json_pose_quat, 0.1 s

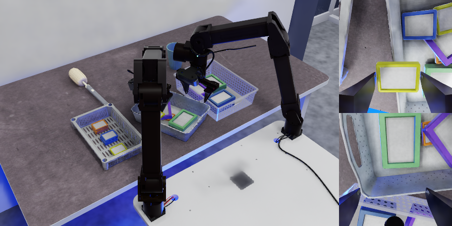R 279 -69 106, 0 3 -100, 96 28 1, 84. L 291 101 86, -3 2 -100, 33 -94 -3, 57. Camera -592 658 955, 63 -44 -64, -57 -82 0
{"right": {"position": [0.279, -0.069, 0.106], "rotation": [0.012, -0.600, -0.799, -0.013], "gripper": 0.084}, "left": {"position": [0.291, 0.101, 0.086], "rotation": [0.011, -0.986, -0.167, 0.013], "gripper": 0.057}}

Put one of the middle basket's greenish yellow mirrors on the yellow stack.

{"right": {"position": [0.279, -0.027, 0.097], "rotation": [-0.002, -0.579, -0.816, 0.005], "gripper": 0.085}, "left": {"position": [0.289, 0.167, 0.091], "rotation": [0.003, -0.996, -0.084, 0.004], "gripper": 0.047}}
